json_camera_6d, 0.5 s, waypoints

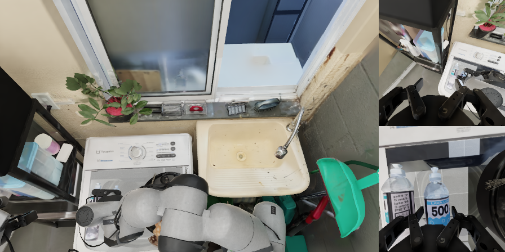R -367 408 1165, 1 26 97, 100 3 -2, 80. L -548 299 766, -16 6 99, 93 -31 17, 88. Camera 1406, 0 -48 -88
{"right": {"position": [-0.367, 0.408, 1.165], "rotation": [0.038, -0.965, 0.259, 0.999, 0.035, -0.017], "gripper": 0.080}, "left": {"position": [-0.548, 0.299, 0.766], "rotation": [-0.317, -0.948, 0.002, 0.935, -0.312, 0.171], "gripper": 0.088}}

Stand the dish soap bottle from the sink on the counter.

{"right": {"position": [-0.364, 0.395, 1.171], "rotation": [-0.010, -0.648, 0.762, 1.000, -0.012, 0.004], "gripper": 0.080}, "left": {"position": [-0.548, 0.299, 0.766], "rotation": [-0.317, -0.948, 0.002, 0.935, -0.312, 0.171], "gripper": 0.088}}
